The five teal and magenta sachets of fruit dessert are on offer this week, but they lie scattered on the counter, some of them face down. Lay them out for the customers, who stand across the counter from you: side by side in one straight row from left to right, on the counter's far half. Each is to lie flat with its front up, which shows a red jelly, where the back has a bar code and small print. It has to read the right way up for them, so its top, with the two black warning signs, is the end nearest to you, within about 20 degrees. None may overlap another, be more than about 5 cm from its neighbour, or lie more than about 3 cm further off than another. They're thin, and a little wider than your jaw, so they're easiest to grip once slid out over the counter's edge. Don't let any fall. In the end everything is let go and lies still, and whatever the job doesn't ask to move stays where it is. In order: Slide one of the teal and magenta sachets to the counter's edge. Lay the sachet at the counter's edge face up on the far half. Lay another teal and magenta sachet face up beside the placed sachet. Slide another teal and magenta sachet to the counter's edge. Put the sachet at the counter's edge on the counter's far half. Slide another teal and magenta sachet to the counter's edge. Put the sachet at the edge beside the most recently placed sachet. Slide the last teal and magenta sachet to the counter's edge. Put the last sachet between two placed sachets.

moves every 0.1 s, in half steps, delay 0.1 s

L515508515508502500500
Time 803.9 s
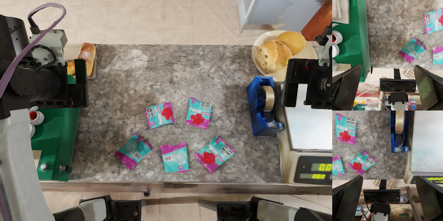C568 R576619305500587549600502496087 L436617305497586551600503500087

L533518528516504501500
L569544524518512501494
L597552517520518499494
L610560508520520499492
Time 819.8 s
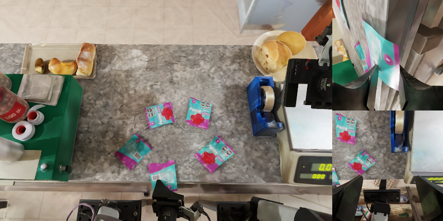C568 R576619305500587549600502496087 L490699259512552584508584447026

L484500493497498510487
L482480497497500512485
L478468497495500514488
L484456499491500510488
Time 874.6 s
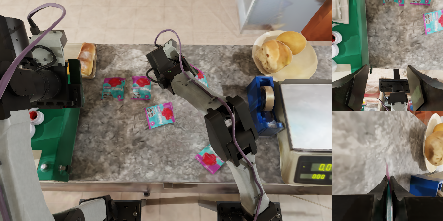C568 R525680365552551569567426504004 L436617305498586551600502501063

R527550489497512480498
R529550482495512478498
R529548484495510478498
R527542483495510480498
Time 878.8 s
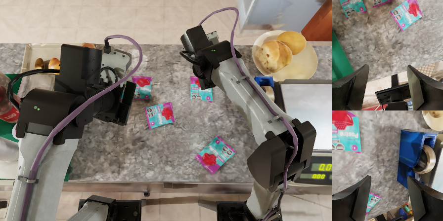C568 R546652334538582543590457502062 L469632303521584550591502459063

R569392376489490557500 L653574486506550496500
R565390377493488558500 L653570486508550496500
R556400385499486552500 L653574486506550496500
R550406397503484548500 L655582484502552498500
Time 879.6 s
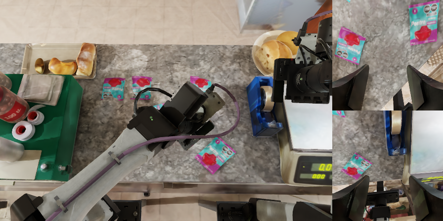C568 R577626308509590542599494491065 L516657296545584530552503415063

R491448474517486517500 L648594458496564500500
R481460481515486513500 L646588458494564500500
R471466486513484511500 L642572464496560496500
R471468488514484509500 L634560467496556496500
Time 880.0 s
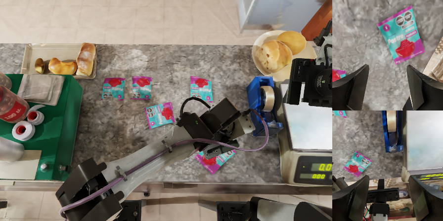C568 R579623306506590544599498490065 L537673290548587513525501403063

R472468491512486509500 L612552466496548496500
R472468491514486507500 L598550467494542498500
R476470493512488507500 L578540472496534498500
R482478495510490505500 L569534478496526498500
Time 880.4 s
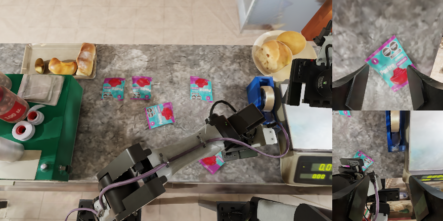C568 R577620305503588547600500494065 L553681289550586503506501400063

R488490499504494504500 L555536481496518496500
R494502504 L549540483498512494500
R498504504 L533550480496510498500
R502504504 L523554477496508498500
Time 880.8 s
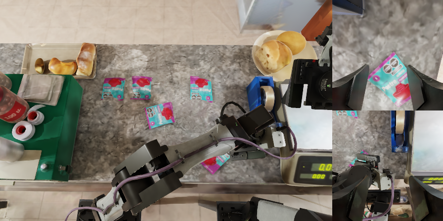C568 R575618305500587549600502497065 L559684290553585503501502400063

R504504504 L511556477494508502500
R504506504 L503558474494508504500
R502506504 L496562470492508508500
R502506504 L492564468490508507500
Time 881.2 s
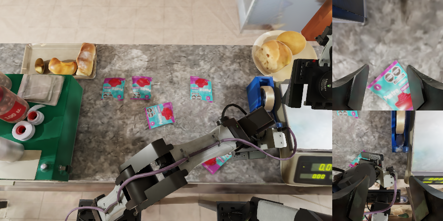C568 R575618305500587550600502497065 L561687290555584503501503400063

R502506504 L490560467490508507500
R502504504 L492554466490508507500
R502504502 L492546468492508508500
L494542468492508508500
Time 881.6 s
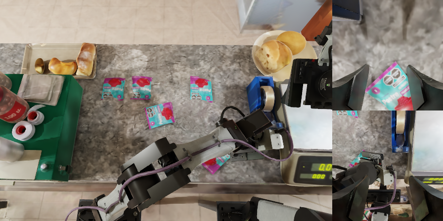C568 R575619305500587549600502497065 L561690290554584503501503400063

L492540468492508508500
L492540468492508508500
L492542468492508508500
L490542467490508507500
L492536472492506508500
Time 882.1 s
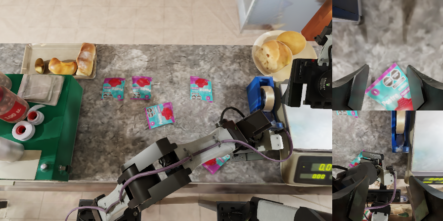C568 R575619305500587549600502497065 L561693288553585501499502400063

L495520482494504504500
L498506492
hold
hold
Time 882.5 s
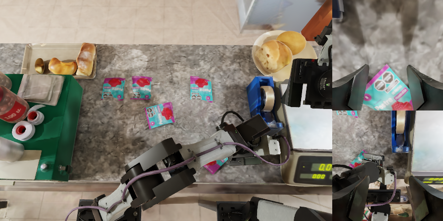C568 R575619305500587549600502497065 L560696286552586498498499400063

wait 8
L496496504
L490496503502502496500
L478496505
L468494504
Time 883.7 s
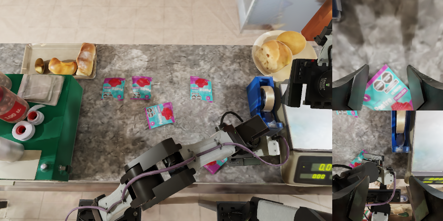C568 R575619305500587548600502497065 L560696286553585498496500400063

L448494501500498498500
L430494500500494500500
L416496496500492504500
L412496491500490504500
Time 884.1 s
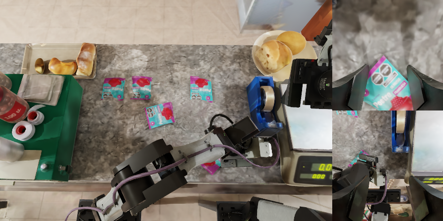C568 R575619305500588548600502497065 L552696284555584498497500400063

L408496489500490504500
L405498487500488506500
L403498487500488506500
L405498485500488506500
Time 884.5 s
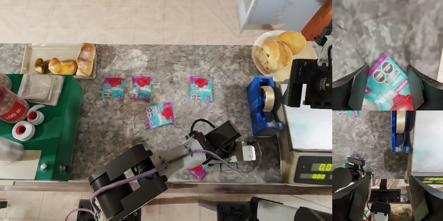C568 R575619305500588548600502497065 L539696281555584500499500400063

L403500485498488506500
L403500483498488506500
L403500481498488506500
L403502477498490508500
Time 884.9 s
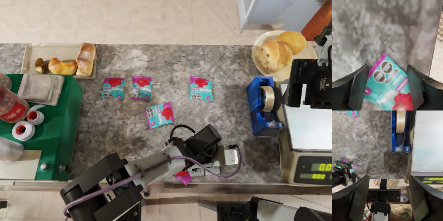C568 R575619305500588548600502497065 L525696278554584502503500400063

L403504475496490508500
L401504471496492508500
L400506469496492508500
L400506465493494510500
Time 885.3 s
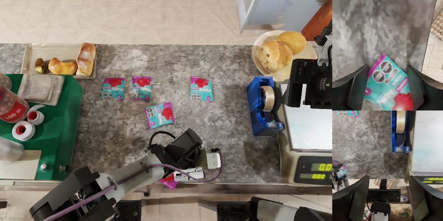C568 R575619305500588548600502497065 L512696274554584504507500400063

L412506467493496510500
L422506470493496510500
L437504475494496508500
L447504477494496508500
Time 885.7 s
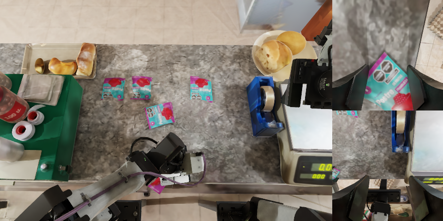C568 R575619305500587549600502497065 L502696272554584506510501401063

L461504482496498506500
L469504484496498506500
L475504487494498506500
L479504487494498506500
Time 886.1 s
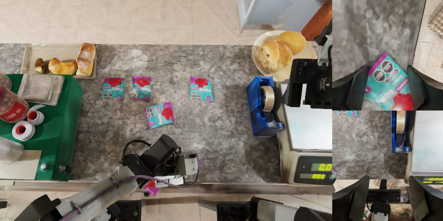C568 R576619305500587549600502497065 L499696271554584507511501401063

L479504487494498508500
L479504487494498508500
L488488491496498506500
L500474494
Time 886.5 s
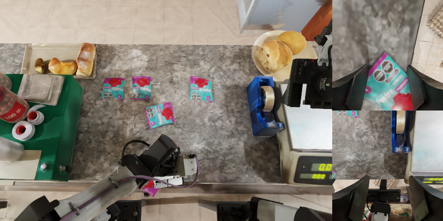C568 R576619305500587549600502497065 L497696270553585506511500401063

R504494508504498498500 L510448501
R505490518510496495500 L520424507
R486498535519478487500 L489390521500480502500
R465506548527458479500 L449374521496462508500
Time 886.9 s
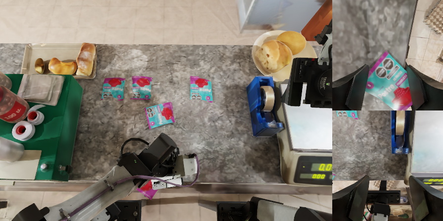C568 R576619307500586551600501498065 L497688269552585504511498401063

R424526544532434472500 L415368523491446514500
R394536542538418466500 L395372522489438517500
R372548527540410466500 L393378522487436519500
R367548519542412468500 L393382520487434517500
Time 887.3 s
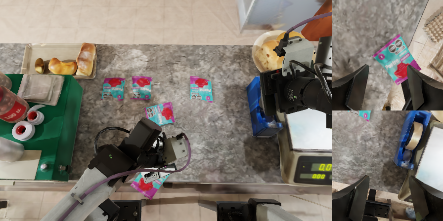C568 R558629308487580558592488537065 L485667276547586517539497408063

R367548507542416470500 L396380532491432514500
R366548501544418472500 L400378541495430510500
R366548489545420476500 L399380549500428508500
R367546481547422480500 L397386555500426508500
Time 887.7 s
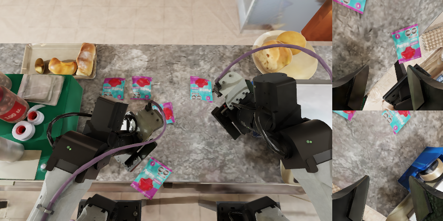C568 R535642302468575558563471572065 L470646284537587532569497428063

R369540471549424485505 L391392558500422508500
R370536465551426489505 L389396562500418508500
R370532453554426493500 L391406562502420508500
R371530443554426497500 L395416560504424506500
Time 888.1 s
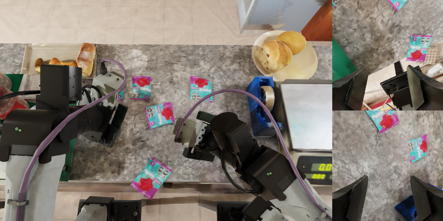C568 R515655290448568551523454585070 L453629295520587545592499460063

R373526433558426503500 L405432555504434506500
R376520427560426509500 L413442551506440506500
R382518414559424515500 L432458540504452506500
R389514404559424519500 L442468533502462504500
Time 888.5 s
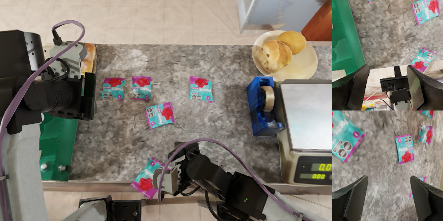C568 R497667273429560537485436576070 L441620303506586550599500488063

R407516403553428521500 L461478520502474504500
R421522406547434519500 L473486515502482504500
R444528425537446512500 L485490509504488506500
R459528434530454510500 L485488511504490506500
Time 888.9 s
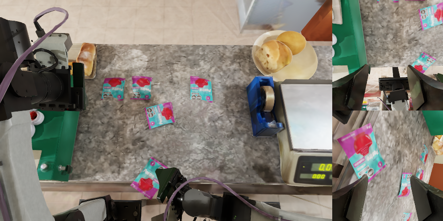C568 R488677256417553518462423552070 L438619304503587549600500495063

R475522453522466507500 L485488511504490506500
R482522461516472503500 L487488511504490506500
R483510475510482503500 L489490511504492504500
R485498483506486504500 L491494510504494504500
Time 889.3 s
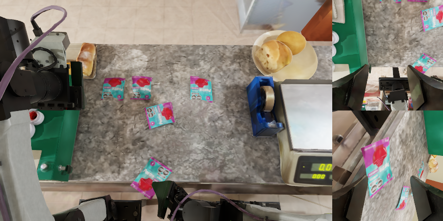C568 R487682251416552512456420540070 L436618304499587550600501499063

R487494489504490504500 L496496508
R489496489502492502500 L500496506
R491498489502492502500 L500496506
R491498489502492502500 L500496506
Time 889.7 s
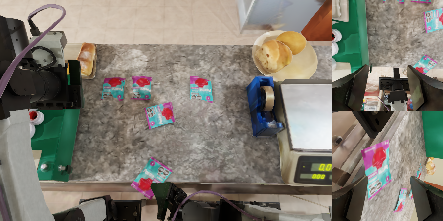C568 R487681251415551511456419538070 L436618304497587550600502501063

R492500492502494502500 L500496506
R494502494 L500498506
R498502496 L500498506
L500498506
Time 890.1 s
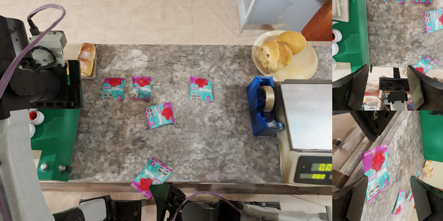C568 R486681250414550509456418537070 L435618305497586550600503501063

L500498504
hold
hold
hold
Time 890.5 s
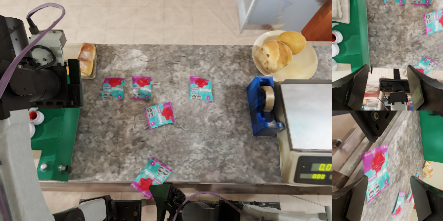C568 R486681250414550509456418536070 L435617305497586551600503501063

hold
R510514499497494486506
R520526497495488474506
R504516502499492488500
R481490511501498510500
R473494511503500516500
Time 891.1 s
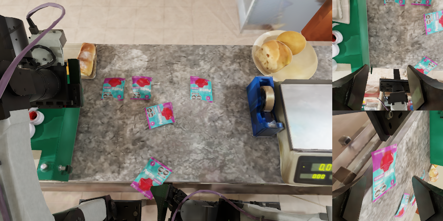C568 R487685249417555505450421535076 L435617305497586551600503501063

R477510511501500514500
R485526511502500506500
R485530513500500504500
R483532517500500500500
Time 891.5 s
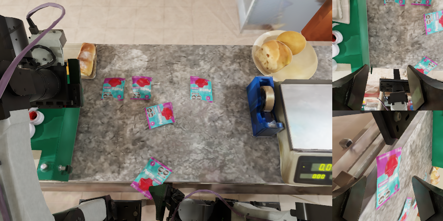C568 R486691249417556504449421535076 L435617305497586551600503501063

R483538521498500496500
R479526525498500494500
R470512528500500496500
R454488530502502504500
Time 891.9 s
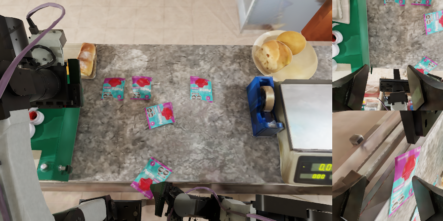C568 R485699252421561504444425536076 L435617305497586551600503501063

R456484530502502506500
R471490520
R481492515
R485492511
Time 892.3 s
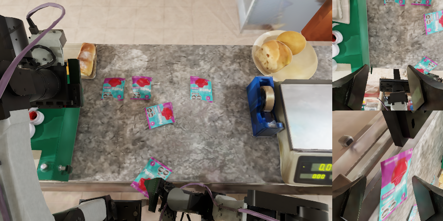C568 R482698254420560504445424535076 L435617305497586551600503501063

R485492511
R485492511
R490494507
R496498504
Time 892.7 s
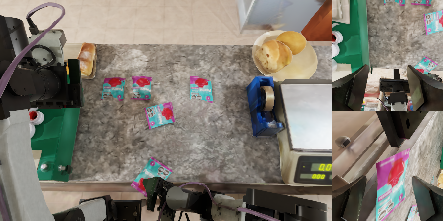C568 R480697255419559505446423535076 L435617305497586551600503501063

hold
hold
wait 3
R500504498500502502483
R502508496502502506483
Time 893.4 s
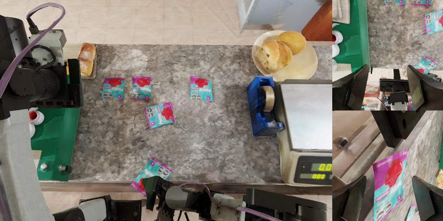C568 R480697255419559505446423536069 L435617305497586551600503501063

R508516492502502504473
R519520491500502500482
R523516491500502498476
R520512493500502496486
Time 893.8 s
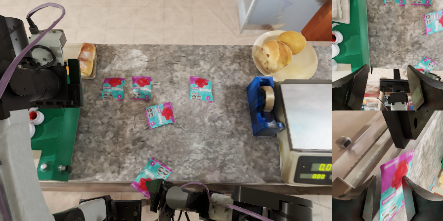C568 R480699255418558505447423535037 L435617305497586551600503501063

R531524490497502488482
R543536486495502480488
R549526485495502474483
R557522483492502468486
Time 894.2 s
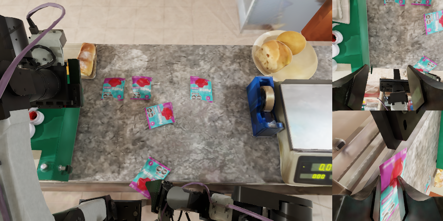C568 R478696255416554505450420534021 L435617305497586551600503501063

R549504487492502470487
R538500492492502472493
R526498497491502475489
R518498501491502477494
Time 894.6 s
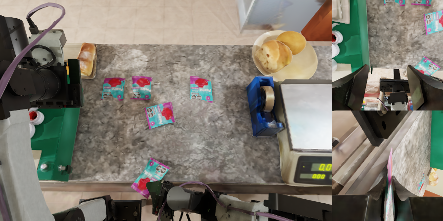C568 R478689255417556505449421533004 L435617305497586551600503501063

R524500497491502477500
R530492498493502478500
R516450497496502492500
R496408500500502506498
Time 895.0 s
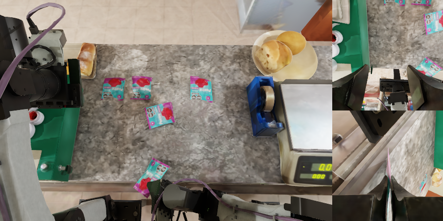C568 R480686256422562504443426535004 L435617305497586551600503501063

R494422502500502508498
R502458500
R516502497496502492498
R518512495496502492498
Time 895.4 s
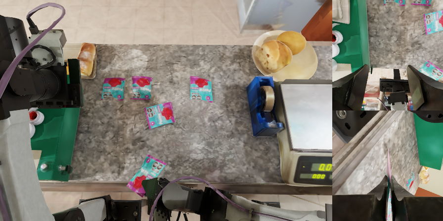C568 R477676256418557505447422534004 L435617305497586551600503501063

R512504497496502496498
R506498498
R504494498
R502496500
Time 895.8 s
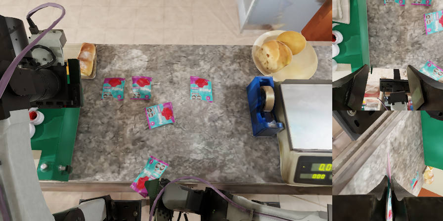C568 R478677256420559505446424535004 L435617305497586551600503501063

hold
hold
hold
hold
